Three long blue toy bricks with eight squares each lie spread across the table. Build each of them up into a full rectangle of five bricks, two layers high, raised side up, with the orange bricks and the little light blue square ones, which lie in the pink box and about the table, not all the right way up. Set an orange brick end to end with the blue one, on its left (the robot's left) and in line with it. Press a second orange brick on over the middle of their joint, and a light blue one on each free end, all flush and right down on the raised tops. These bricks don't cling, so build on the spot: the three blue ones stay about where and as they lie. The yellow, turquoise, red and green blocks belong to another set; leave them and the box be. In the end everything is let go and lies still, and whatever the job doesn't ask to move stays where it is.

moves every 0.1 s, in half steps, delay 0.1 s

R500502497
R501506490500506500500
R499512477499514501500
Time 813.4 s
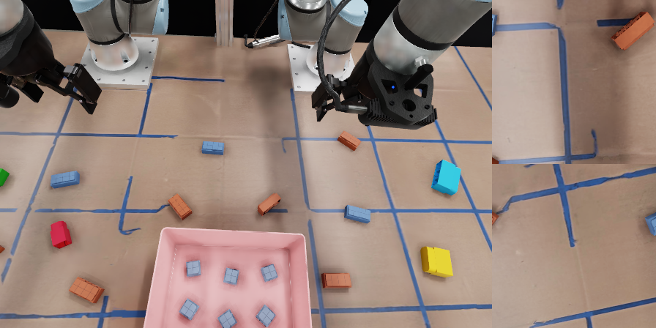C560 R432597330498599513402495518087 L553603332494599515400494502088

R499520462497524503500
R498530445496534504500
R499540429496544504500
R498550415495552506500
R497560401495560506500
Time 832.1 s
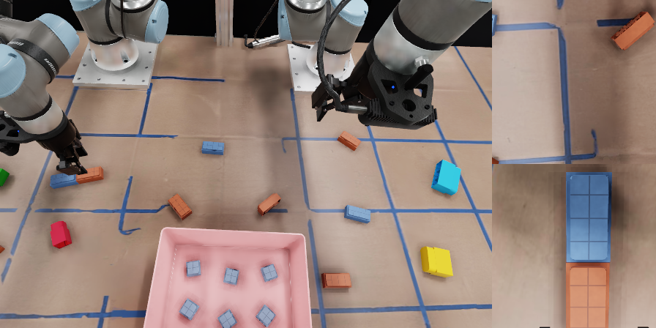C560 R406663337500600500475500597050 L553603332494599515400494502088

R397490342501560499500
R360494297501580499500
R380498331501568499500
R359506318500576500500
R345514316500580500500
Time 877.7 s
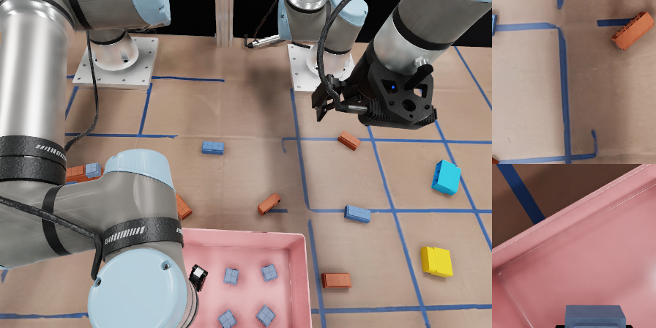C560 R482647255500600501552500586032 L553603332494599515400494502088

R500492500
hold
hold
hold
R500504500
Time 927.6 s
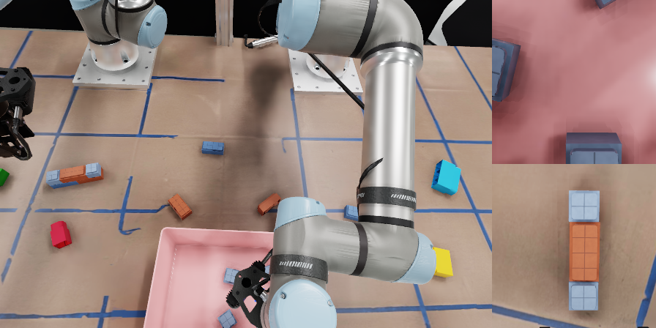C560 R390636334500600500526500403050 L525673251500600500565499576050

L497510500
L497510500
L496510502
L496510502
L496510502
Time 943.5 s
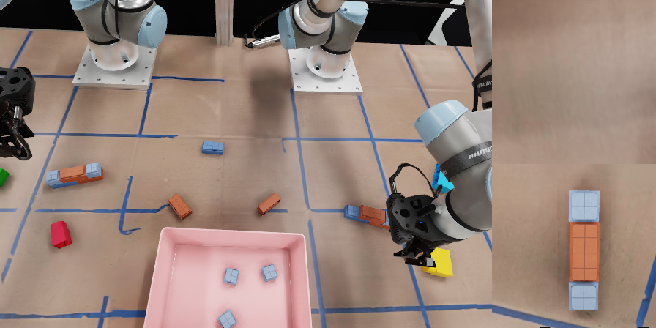C560 R390636334500600500526500403050 L596657286500600500507500600050

L350462371500462500500
L332462379500460500500
L314462387500458500500
L286460392500454500500
L262458400500452500500
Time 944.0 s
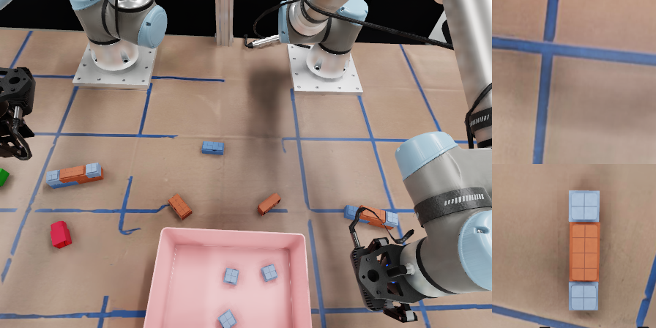C560 R390636334500600500526500403050 L571650264500600500485500599050

L310470430500462500500
L304472443500462500500
L302474460503462500500
L291474469503460500500
L289476484503460500500
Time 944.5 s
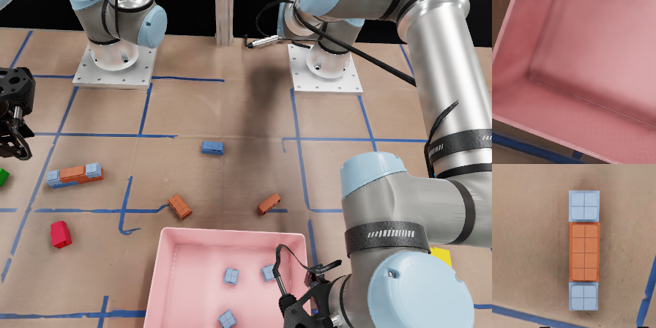C560 R390636334500600500526500403050 L541644252500600500464500593050

L300480496500464500500
L323484506500468500500
L356490511500474500500
L394494510500480500500
L433498510501488499500
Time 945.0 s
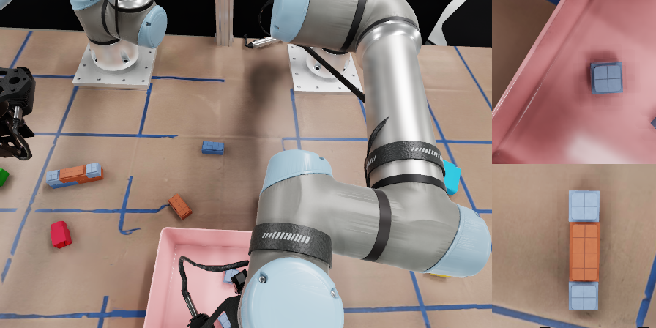C560 R390636334500600500526500403050 L513641251500600500448500585050

L459502507501492499500
L478504504
L489504503
L493504502
L496504502
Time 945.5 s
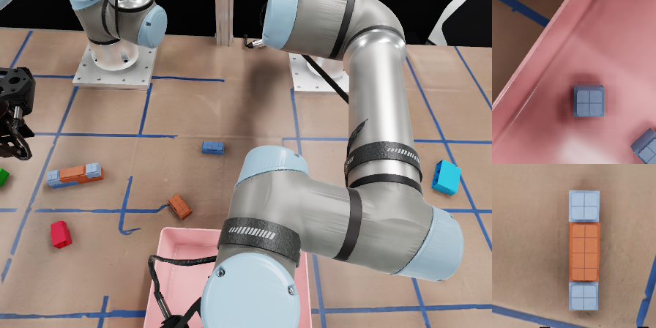C560 R390636334500600500526500403050 L507640251500600500444500583050

L497504503
L499504501
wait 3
L500534497
L501602496500502500500
L501668499
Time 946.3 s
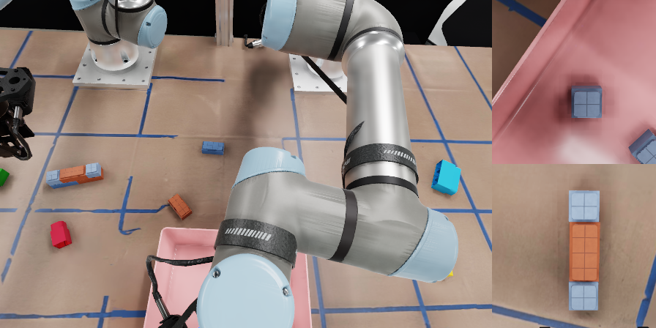C560 R390636334500600500526500403050 L506641252500600500444500583050

L502686504499504501500
L503650505
L503600505
L503554505
L503526503
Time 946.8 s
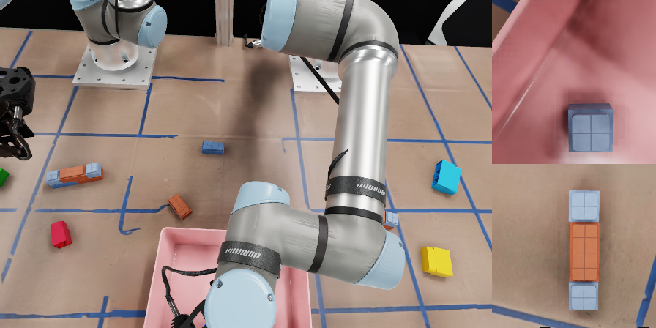C560 R390636334500600500526500403050 L506664252500600500445500583050

L503510500
hold
L503498497
L503496497
L501496499
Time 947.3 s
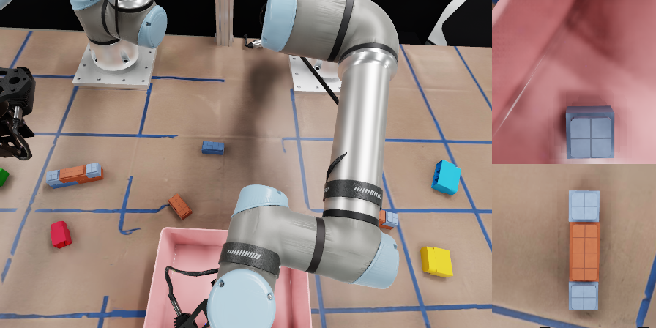C560 R390636334500600500526500403050 L506667252500600500445500584050

L500496500
L500496500
L500496500
L500496500
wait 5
L493506496
L487510491500498500500
L484514488
L484526491
L486530495501498499500
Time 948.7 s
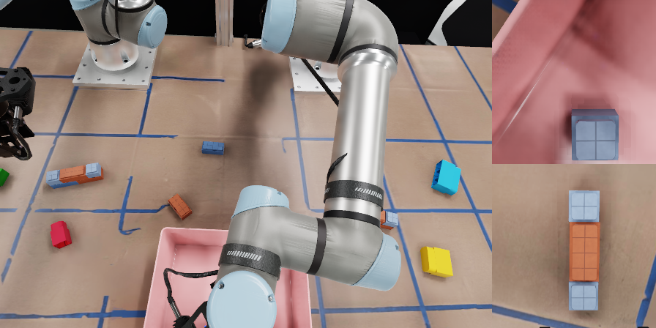C560 R390636334500600500526500403050 L506666251500600499445500583050

L489530498
L490530499
L493530499
L494528500
L496526502
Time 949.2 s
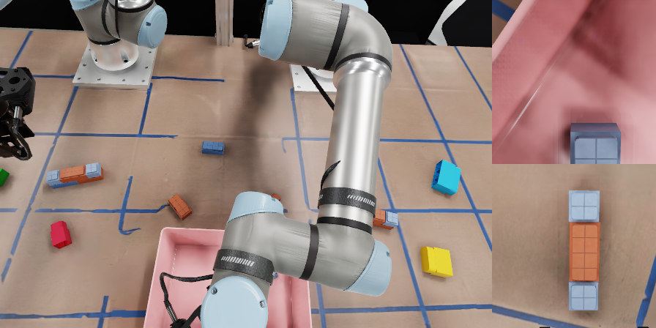C560 R390636334500600500526500403050 L504669250500600500444500583050

L496526502
L497524503
L497526503
L497524503
L497520503
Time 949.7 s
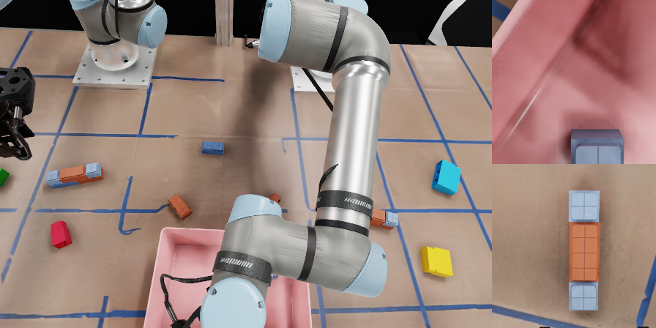C560 R390636334500600500526500403050 L504671250500600499444501583050

L497520503
L497518503
L497518503
L497518503
L497520503
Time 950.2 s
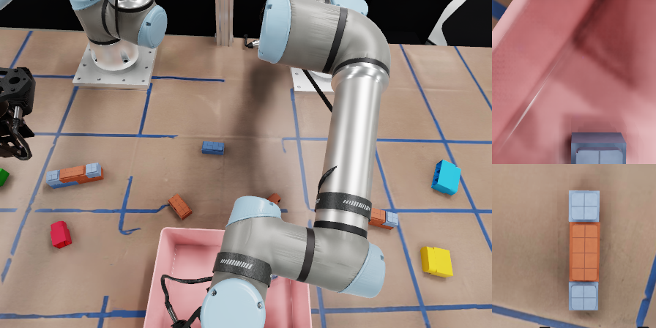C560 R390636334500600500526500403050 L504673250500600499444501583050

L497520503
L499520504
L499520504
L499520504
L497520503
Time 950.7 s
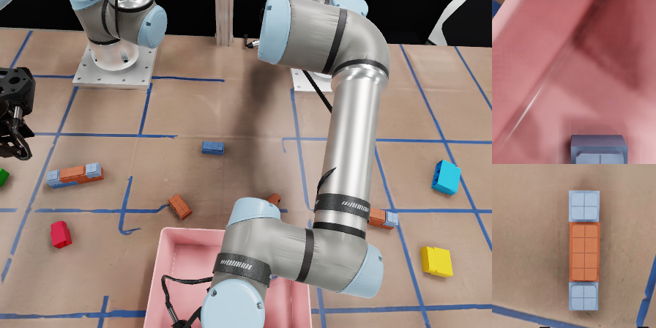C560 R390636334500600500526500403050 L504674250500600499444501583050

L497518503
L497516503
L497514503
L497512503
L497512503
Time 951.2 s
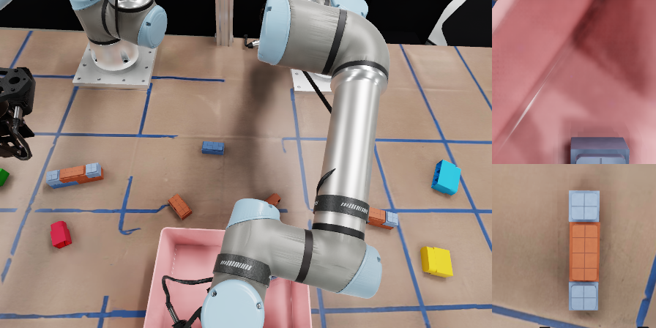C560 R390636334500600500526500403050 L504675250500600499444501583050

L497510503
L499508501
L500504503
hold
hold
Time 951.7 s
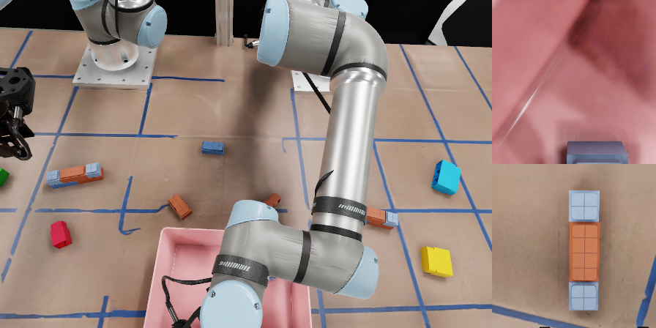C560 R390636334500600500526500403050 L504676251500600500444500583050

hold
L501496499
L500494497
L500494497
L500494497
L500494497
L501496499
hold
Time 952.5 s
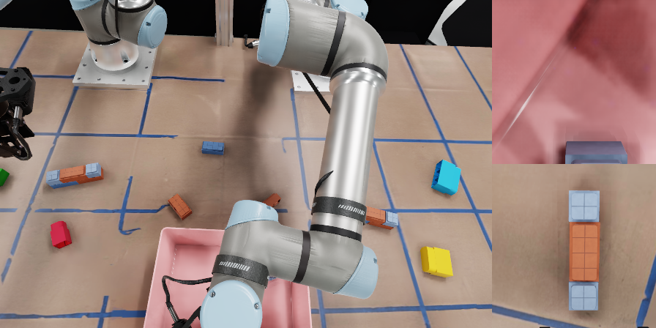C560 R390636334500600500526500403050 L504677251500600500444500583050

hold
hold
hold
hold
hold
L500502500501498501460
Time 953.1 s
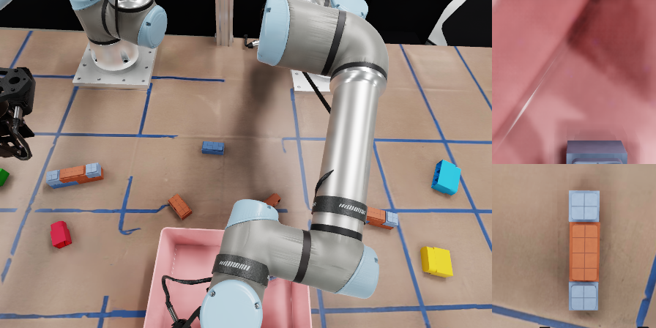C560 R390636334500600500526500403050 L504676251500600500444500583050

L500502500501498501460
L500500500501498501460
hold
L500490500500500500461
L499480501500500500469
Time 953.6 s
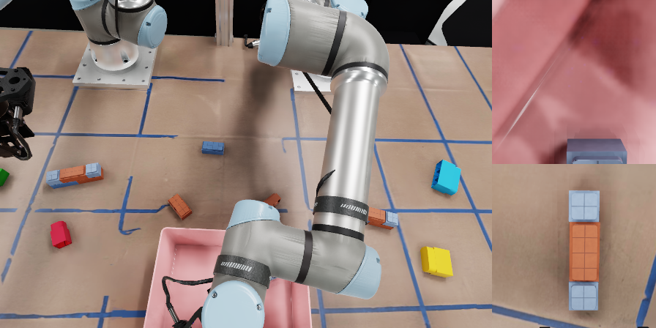C560 R390636334500600500526500403050 L504676251500600500443500582031

L499470501500500500469
L500460500500500500469
L499462499
L499470499
L499480499
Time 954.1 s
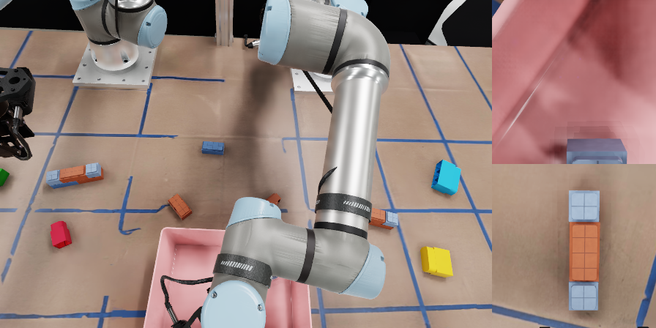C560 R390636334500600500526500403050 L504672251500600501443499582031

L499486499
L499490499
L499492499
L500494500
L500496500
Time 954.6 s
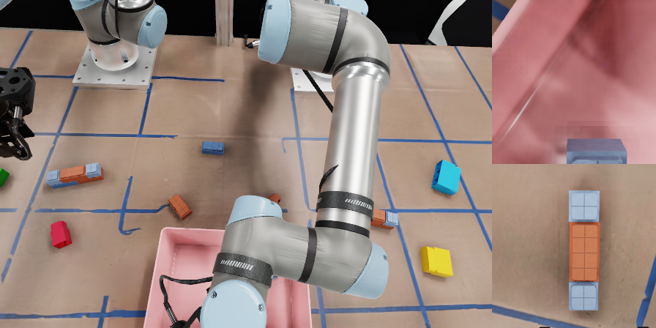C560 R390636334500600500526500403050 L504671251500600501443499582031

hold
hold
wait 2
L504498501500498500490
L516486506500488500490
L533468514500474500490
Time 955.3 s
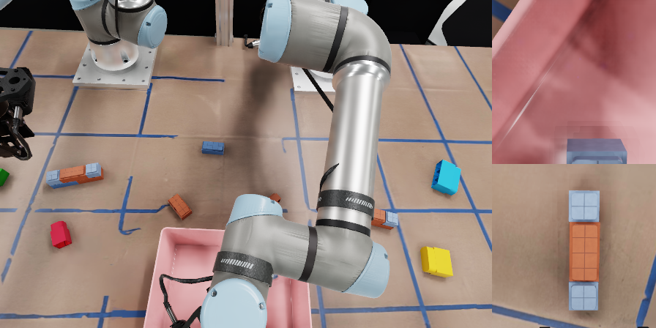C560 R390636334500600500526500403050 L504670251500600500443500582031

L557448524500456500490
L578430535500438500490
L598416550500422500490
L613406566500410500490
L624402581500402500490
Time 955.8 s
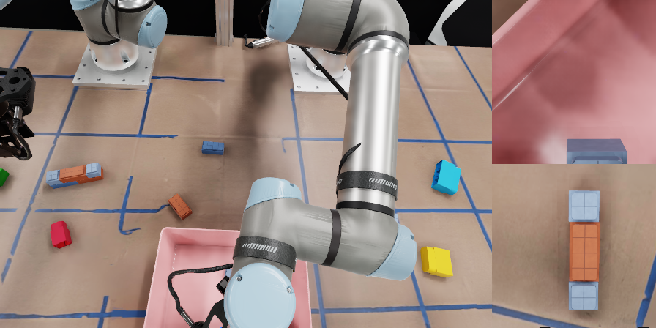C560 R390636334500600500526500403050 L512662255500600500425500566031

L627404595500396500490
L625408606500394500490
L618416614500398500490
L608428613500404500490
L594440608500414500490
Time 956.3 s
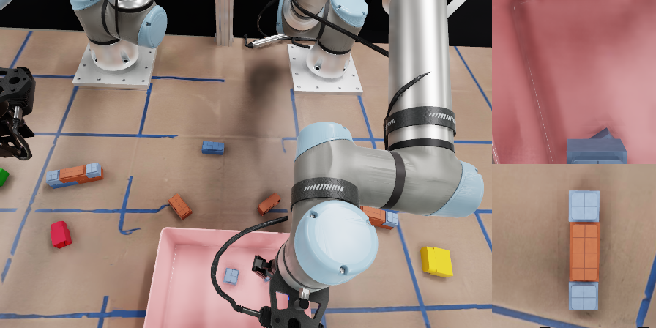C560 R390636334500600500526500403050 L531648269500600500402500520031

L578454593500428500490
L557468572500448500490
L537480546500466500490
L521490527500480500490
L512496513500490500490
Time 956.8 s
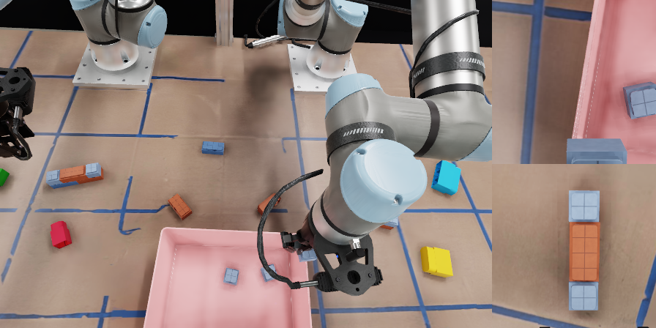C560 R390636334500600500526500403050 L541641281500600500401500487031

L506498505
L504500501
hold
L509502502500494500490
L526512510500482500490
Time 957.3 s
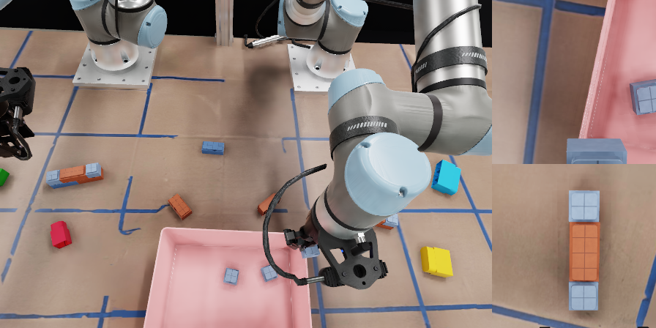C560 R390636334500600500526500403050 L542641283500600500401500483031

L551524521500464500490
L579540538500442500490
L605556556500422500490
L626568578500404500490
L639576594500392500490
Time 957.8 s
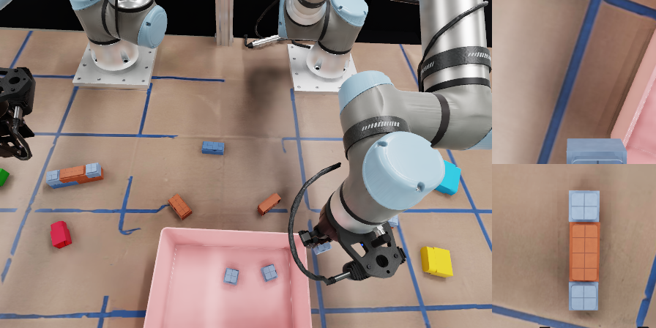C560 R390636334500600500526500403050 L549644286500600500406500466031

L642580611500384500490
L637580620500382500490
L625578625500386500490
L607570620500396500490
L585560606500414500490
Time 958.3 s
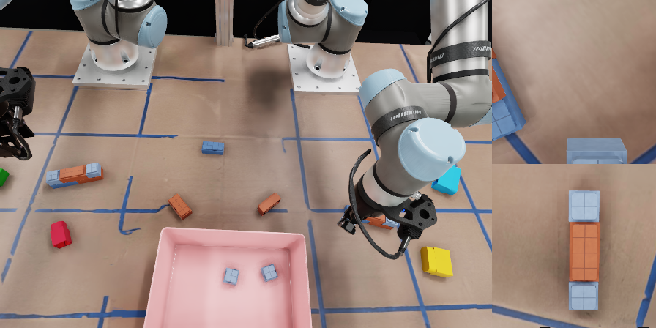C560 R390636334500600500526500403050 L572657303500600500444500417031

L561544581500436500490
L538528553500458500490
L522516530500476500490
L511508515500488500490
L505504507
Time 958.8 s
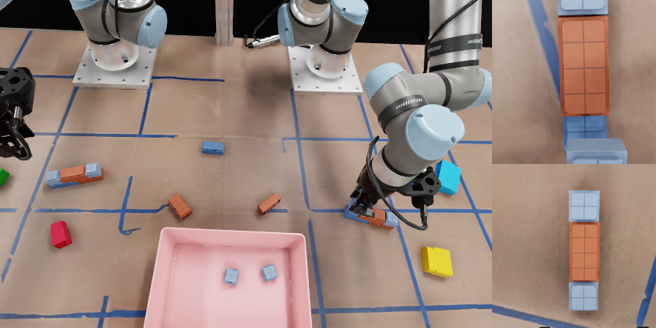C560 R390636334500600500526500403050 L581663314500600500474500404031

L502502504
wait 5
L501506499
L504514498
L507518498
L508522500
